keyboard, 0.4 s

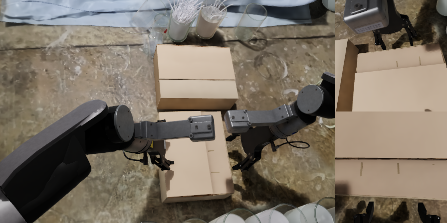R 310 802 284, -37 92 -13, -10 10 99, 70. L 130 747 271, 52 82 21, 10 19 -98, 70. Camera 859, 16 89 43, 99 -17 0

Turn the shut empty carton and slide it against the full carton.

R> a1 f2 w1 k2 l3 L> a16 f12 s3 i5 q1 j6 x1
